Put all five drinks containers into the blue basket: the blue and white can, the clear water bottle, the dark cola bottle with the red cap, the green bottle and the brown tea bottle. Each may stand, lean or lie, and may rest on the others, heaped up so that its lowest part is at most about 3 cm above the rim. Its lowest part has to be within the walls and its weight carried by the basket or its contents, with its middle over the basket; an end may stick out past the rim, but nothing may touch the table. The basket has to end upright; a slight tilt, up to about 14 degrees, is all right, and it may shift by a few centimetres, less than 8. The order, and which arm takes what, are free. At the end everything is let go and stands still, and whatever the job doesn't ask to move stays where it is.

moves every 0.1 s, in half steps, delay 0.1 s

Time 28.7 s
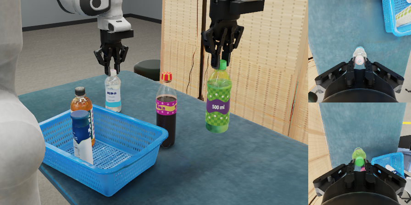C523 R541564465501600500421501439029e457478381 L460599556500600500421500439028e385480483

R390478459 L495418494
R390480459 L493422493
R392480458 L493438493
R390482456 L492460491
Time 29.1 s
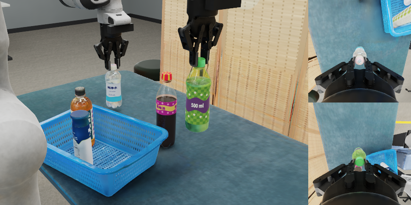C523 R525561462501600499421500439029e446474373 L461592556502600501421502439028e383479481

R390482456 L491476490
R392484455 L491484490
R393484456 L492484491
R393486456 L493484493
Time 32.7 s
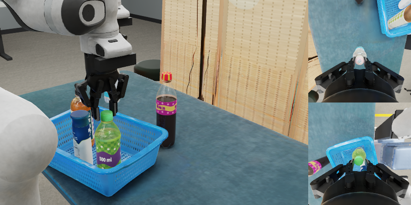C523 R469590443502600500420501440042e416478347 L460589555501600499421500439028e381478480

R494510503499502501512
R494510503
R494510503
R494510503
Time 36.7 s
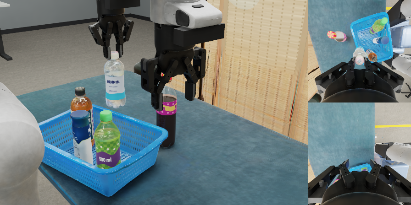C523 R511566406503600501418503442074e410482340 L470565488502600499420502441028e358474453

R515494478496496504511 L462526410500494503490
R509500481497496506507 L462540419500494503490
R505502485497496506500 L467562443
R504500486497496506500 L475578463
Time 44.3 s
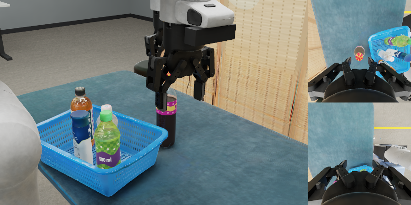C523 R513566403500600499419500441085e411481342 L508574492502600500421502439058e393480472

hold
hold
L496498498
L496498498
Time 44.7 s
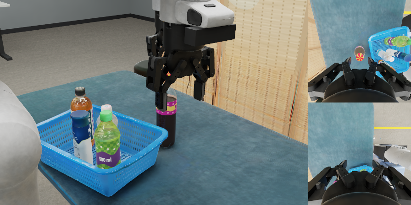C523 R513566403500600499419500441085e411481342 L509574492501600500421500439058e395481472

L496500498
L496500501
L496500501
L496500501
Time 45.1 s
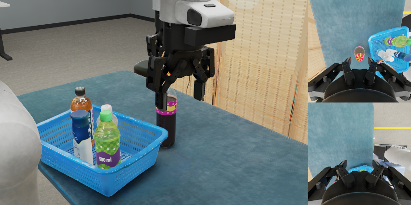C523 R513566403500600499419500441085e411481342 L509574492501600500421500439058e395481472

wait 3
L497516497
L500532497
L502542496
L506548497
L511540498499498496460
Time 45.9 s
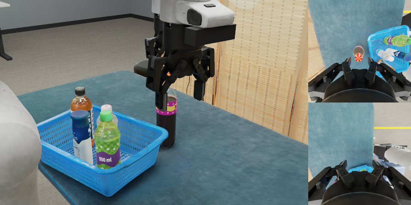C523 R513566403500600499419500441085e411481342 L507578492499600500421499439058e395481473

L513530499500498494460
L513516499500498494460
L513508499500498494460
L511502501500500494463
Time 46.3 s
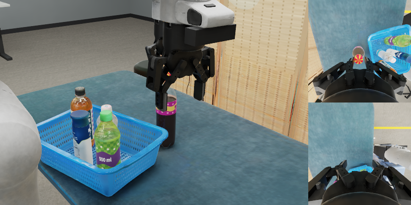C523 R513566403500600499419500441085e411481342 L508580492499600499421498439029e396482473

L510502499500500494471
L510488499500500494471
L510474499500500494471
L510448499
L510422499
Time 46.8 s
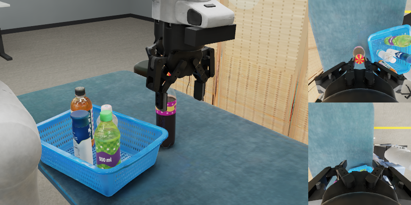C523 R513566403500600499419500441085e411481342 L508580492499600499421499439029e396482473

L510424499
L510438499
L509458498
L507474496
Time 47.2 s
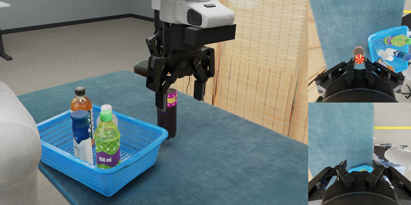C523 R513566403500600499419500441085e411481342 L508573492500600501421500439029e394481472

L509480495
L509480495
L509480495
L506484495
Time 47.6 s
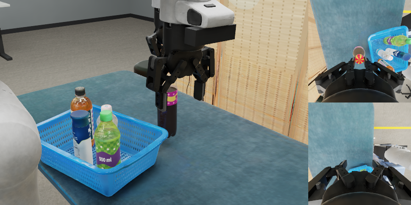C523 R513566403500600499419500441085e411481342 L509572493500600501421501439029e394481472

L503490494
L502496496
hold
hold
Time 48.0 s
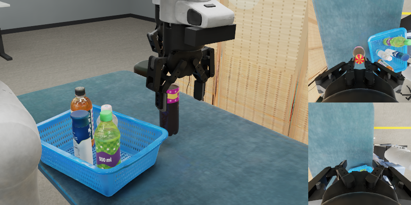C523 R513566403500600499419500441085e411481342 L509570492501600500421501439029e394481472

hold
hold
hold
L499476501
L499452501
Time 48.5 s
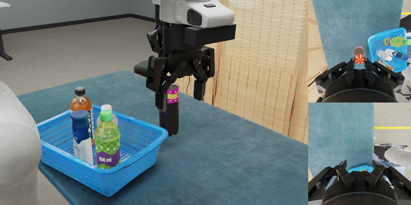C523 R513566403500600499419500441085e411481342 L509570492501600499421500439029e393480472

L496412496
L495384494
L483366481
L475362469
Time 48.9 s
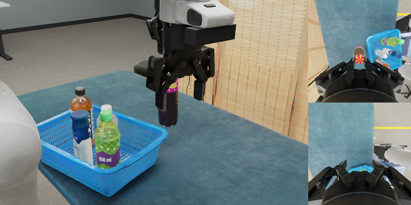C523 R513566403500600499419500441085e411481342 L508556491501600499421500439029e390479470

L463390453
L455420441
L465460456
L459490451
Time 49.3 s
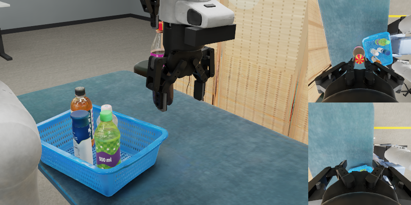C523 R513566403500600499419500441085e411481342 L502540483501600499420500440029e384476466

L450512448
L439530439501494501490
L434538433503492500490
L433544432504492499490
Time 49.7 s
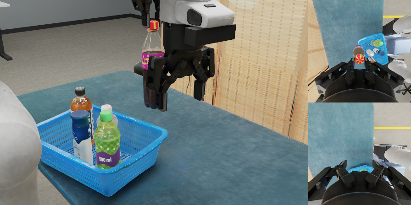C523 R513566403500600499419500441085e411481342 L496541475499600497419497441029e378475461

L435548434506492495490
L442556442505492493490
L445564448506492492490
L457578461505492493490
